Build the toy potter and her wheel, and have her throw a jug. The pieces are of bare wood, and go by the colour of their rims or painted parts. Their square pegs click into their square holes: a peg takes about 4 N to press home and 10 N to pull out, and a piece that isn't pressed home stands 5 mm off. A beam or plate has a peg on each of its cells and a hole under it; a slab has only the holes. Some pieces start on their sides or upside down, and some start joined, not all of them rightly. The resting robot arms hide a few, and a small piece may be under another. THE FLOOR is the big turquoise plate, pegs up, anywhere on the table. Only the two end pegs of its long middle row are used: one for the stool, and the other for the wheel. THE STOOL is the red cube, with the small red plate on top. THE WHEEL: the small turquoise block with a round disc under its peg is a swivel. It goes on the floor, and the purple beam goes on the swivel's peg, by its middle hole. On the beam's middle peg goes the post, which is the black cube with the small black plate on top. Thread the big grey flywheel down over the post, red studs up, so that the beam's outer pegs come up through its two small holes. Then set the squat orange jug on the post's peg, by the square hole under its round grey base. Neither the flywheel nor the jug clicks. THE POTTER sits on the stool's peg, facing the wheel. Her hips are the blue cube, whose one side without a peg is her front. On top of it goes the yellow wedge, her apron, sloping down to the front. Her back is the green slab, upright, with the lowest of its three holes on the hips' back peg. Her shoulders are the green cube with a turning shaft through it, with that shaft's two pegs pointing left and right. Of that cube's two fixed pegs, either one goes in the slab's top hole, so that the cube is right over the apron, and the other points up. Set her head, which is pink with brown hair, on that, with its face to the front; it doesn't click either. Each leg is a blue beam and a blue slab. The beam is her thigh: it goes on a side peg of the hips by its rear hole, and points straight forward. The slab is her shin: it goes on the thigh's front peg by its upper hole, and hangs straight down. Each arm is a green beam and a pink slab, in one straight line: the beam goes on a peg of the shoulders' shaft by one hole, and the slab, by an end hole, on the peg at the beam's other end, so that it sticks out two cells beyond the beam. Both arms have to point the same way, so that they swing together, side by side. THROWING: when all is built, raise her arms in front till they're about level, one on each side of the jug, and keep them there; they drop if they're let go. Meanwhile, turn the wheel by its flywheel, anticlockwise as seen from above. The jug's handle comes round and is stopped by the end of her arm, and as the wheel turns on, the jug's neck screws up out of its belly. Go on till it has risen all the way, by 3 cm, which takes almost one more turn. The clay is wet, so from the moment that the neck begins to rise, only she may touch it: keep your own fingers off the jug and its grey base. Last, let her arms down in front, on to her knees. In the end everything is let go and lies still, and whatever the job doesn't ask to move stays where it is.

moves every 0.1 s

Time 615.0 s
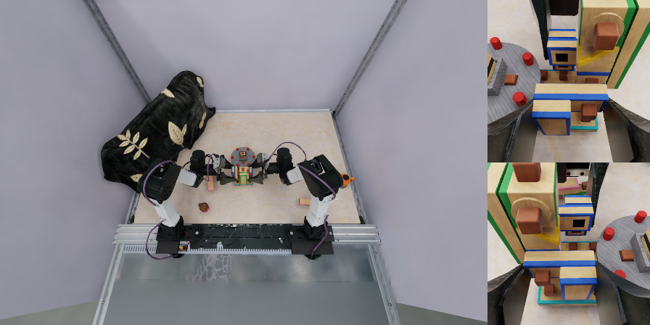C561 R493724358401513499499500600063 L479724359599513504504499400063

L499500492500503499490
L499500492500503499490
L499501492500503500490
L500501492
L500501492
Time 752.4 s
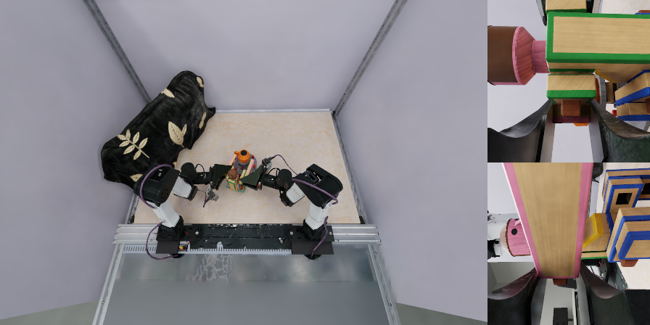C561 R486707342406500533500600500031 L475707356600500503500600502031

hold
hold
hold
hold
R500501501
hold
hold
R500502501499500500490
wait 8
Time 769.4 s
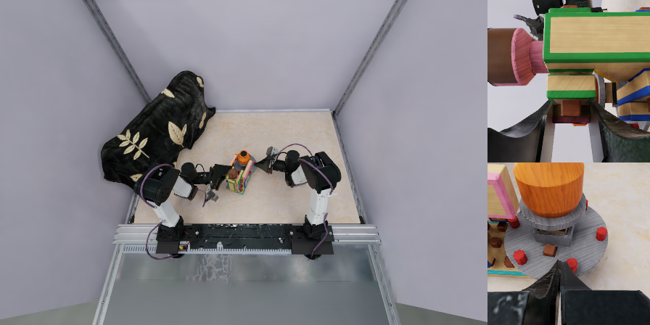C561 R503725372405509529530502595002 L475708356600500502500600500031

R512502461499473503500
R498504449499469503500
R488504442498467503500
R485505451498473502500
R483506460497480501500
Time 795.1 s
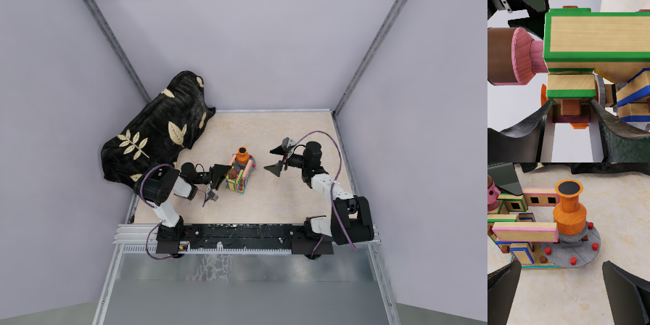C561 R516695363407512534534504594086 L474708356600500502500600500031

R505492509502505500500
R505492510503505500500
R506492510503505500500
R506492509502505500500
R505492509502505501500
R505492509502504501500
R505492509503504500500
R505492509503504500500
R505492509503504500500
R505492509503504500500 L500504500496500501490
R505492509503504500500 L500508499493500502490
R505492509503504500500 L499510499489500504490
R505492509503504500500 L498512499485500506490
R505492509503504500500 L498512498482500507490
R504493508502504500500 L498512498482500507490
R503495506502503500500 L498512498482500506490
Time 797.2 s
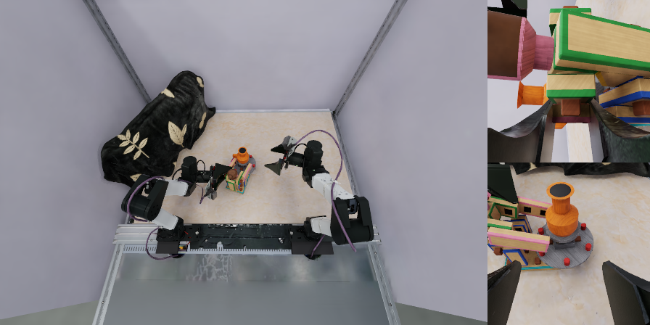C561 R517694365408512537537502593086 L474711355599511500489596473031

R501497501 L497510497484499507490
R501497501 L497509497484499507490
R500497501 L497508498486499506490
R500497501 L497506499487499506490
R500497501 L498503501491498504490
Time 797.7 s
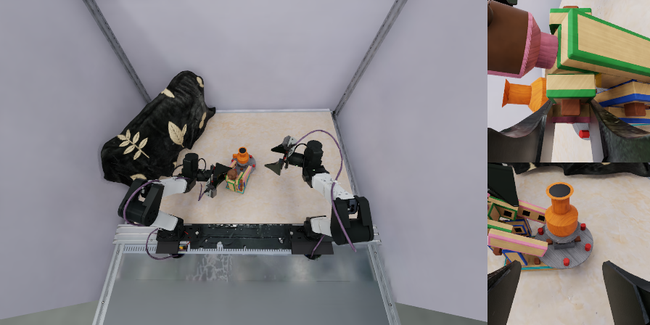C561 R517694365408512537537502593086 L474712355599516497484590460031

R501497501 L498500502494498503490
R501497501 L498500502497498502490
R500497501 L499499503498498502490
R500498501 L499499503
R500498501 L499499503
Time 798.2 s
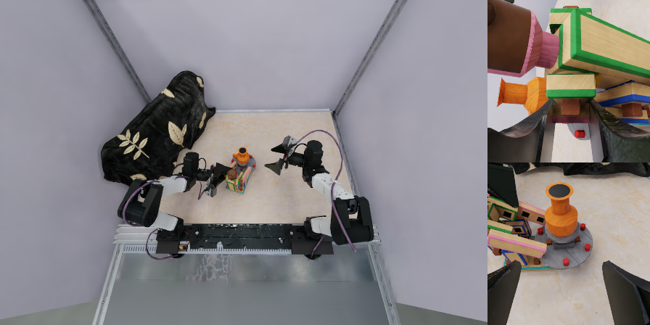C561 R517694365408512537538502593086 L474712355598518496483588456031

R500497501 L499499503
R500497501 L499499503
R500498501 L499499503
R500498501 L499499503
R500498501 L499499503
R500498501 L499499503
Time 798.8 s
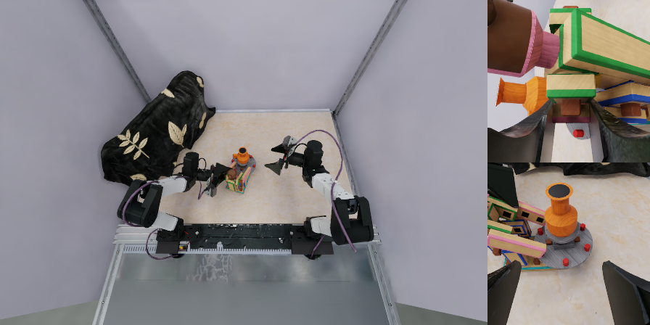C561 R517694365408512537538502593086 L474712355598518497482588455031

R500498501 L499499503
R500498501 L500498503
R500498501 L500498503
L500498503
L500498503
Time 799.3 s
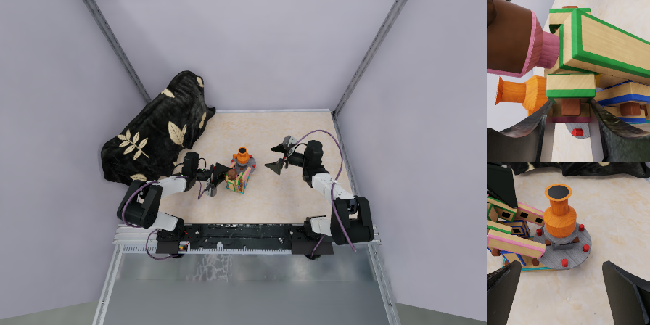C561 R517694365408512538538501593086 L474712355598519497482587455031

L500498503
L500498503
L500498503
L500498503
L500498503
L500498503
L500498502
L500498502
L500498502
L500498501
L500498502501500499514
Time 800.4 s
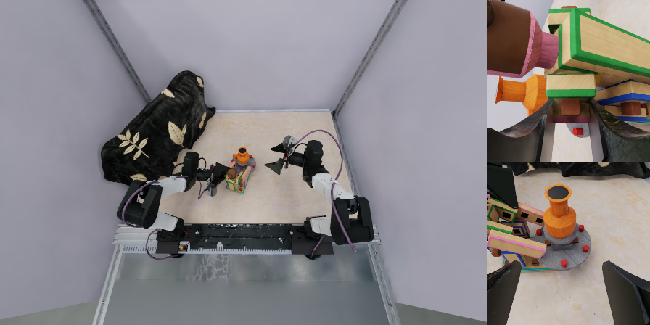C561 R517694365408511538538501592086 L473712355598519498482587455031

L500498502501500499512
L500498502501500500512
L500497502
L500496504
L499495505
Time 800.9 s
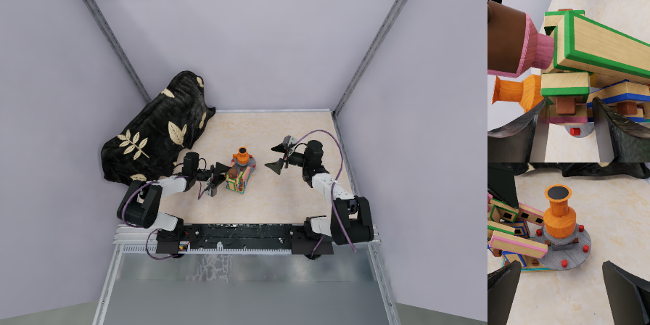C561 R517694365408511538538501592086 L473713355598520497481587453042

L495495508502498499500
L491494511502496498500
L484494516502494498500
L479493520501492498500
L473493523500490497500
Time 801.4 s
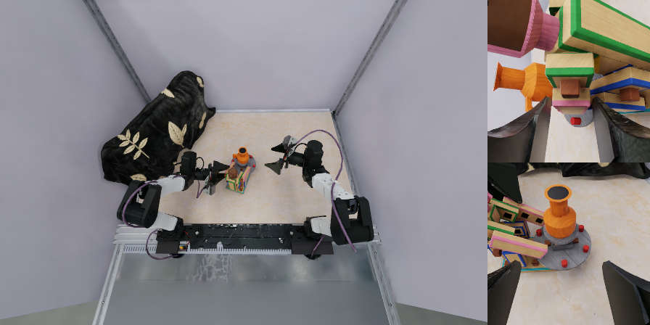C561 R517694365408511538538501592086 L471713357598520501483586452042

L472492523498490497500
L468484528495486496540
L466477531492483496540
L462461538490478494533
L459449544489475494507
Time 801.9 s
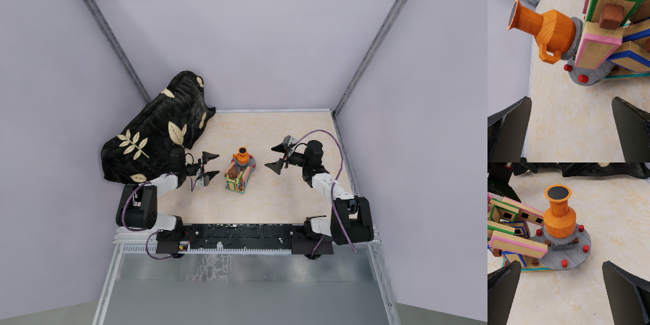C561 R517694365408511538538501592086 L459711366596519518495581441083

L462447543490476495500
L466451539492478495500
L476466527495485497500
L484478517498490498500
L490486511500494499500
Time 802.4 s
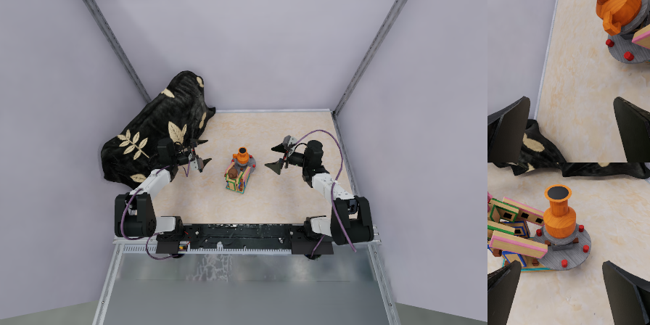C561 R517694365408511538538501592086 L448697377591518537512574434086

L493488509503496499500
L493487509504497499500
L494485509506497499500
L494485509506497500500
L494485509507498500500
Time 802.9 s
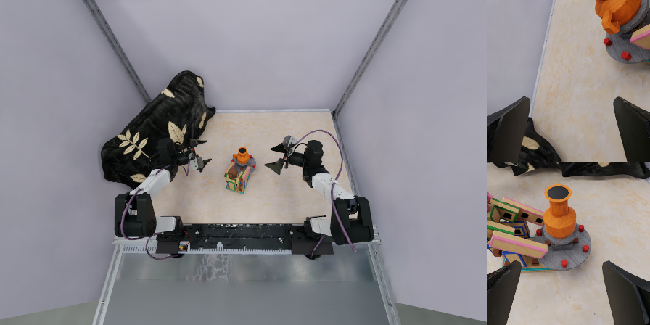C561 R517693365408511538538501592086 L448697377591519538514572432086

L494485509507498500500
L494485509507498500500
L494485509507498500500
L494485509507498500500
L494485509507498500500
L494485509507498500500
L495486508507498500500
L497488506506499500500
L499492503504500500500
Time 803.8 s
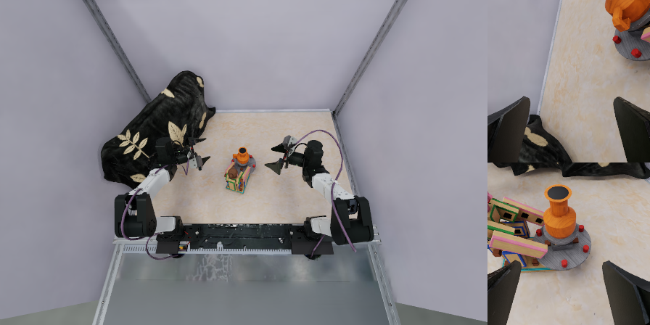C561 R517693365408511538538501592086 L447695379590517540515574435086

L500494502
L500495502
L500496501
L500497501
L500497501
L500497501
L500497501
L500497501
L500497501
L500497500
L500497500
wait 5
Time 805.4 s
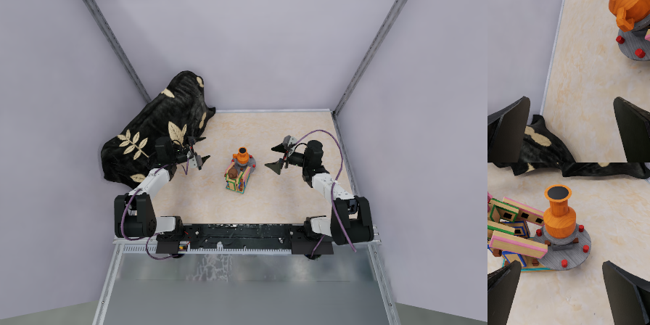C561 R517693365408511538538501592086 L447694380590517540515575436086

hold
hold
hold
hold
hold
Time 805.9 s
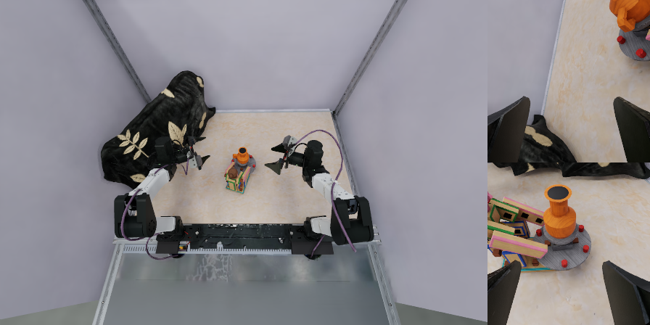C561 R517693365408511538538501592086 L447693380590517540515576436086

hold
hold
hold
hold
hold
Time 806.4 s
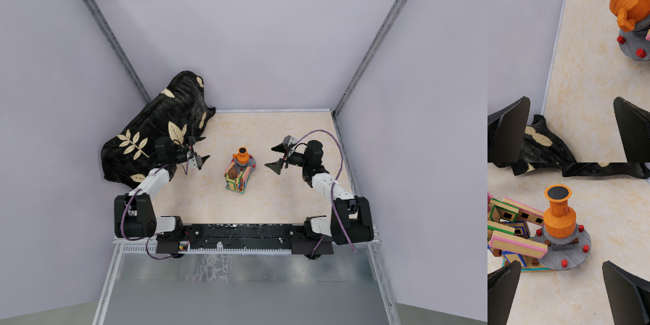C561 R517693365408511538538501592086 L447693380590517540515576436086

done
